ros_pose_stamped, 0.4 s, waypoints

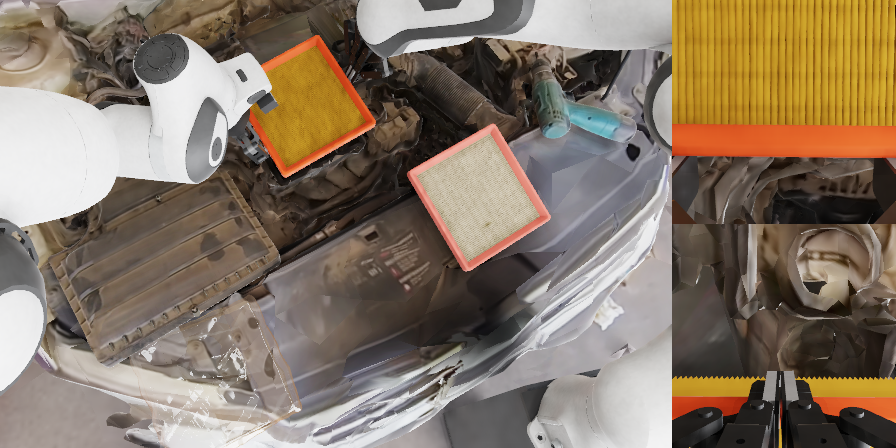R 653 -144 149, 8 31 -95, -92 -34 -19, 1. L 585 63 115, 27 -21 -94, -92 -34 -19, 85. Camera 39 16 896, 39 -8 -92, -20 -98 0
right_pose: {position: {x: 0.6528, y: -0.1441, z: 0.1491}, orientation: {x: -0.816, y: 0.555, z: 0.053, w: 0.155}}
right_gripper: {position: 0.0015}
left_pose: {position: {x: 0.5851, y: 0.0631, z: 0.1151}, orientation: {x: 0.801, y: -0.573, z: 0.175, w: 0.009}}
left_gripper: {position: 0.0849}

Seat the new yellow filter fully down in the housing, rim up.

right_pose: {position: {x: 0.6606, y: -0.1310, z: 0.1382}, orientation: {x: -0.815, y: 0.554, z: 0.060, w: 0.158}}
right_gripper: {position: 0.0001}
left_pose: {position: {x: 0.5987, y: 0.0561, z: 0.1080}, orientation: {x: 0.797, y: -0.575, z: 0.185, w: 0.011}}
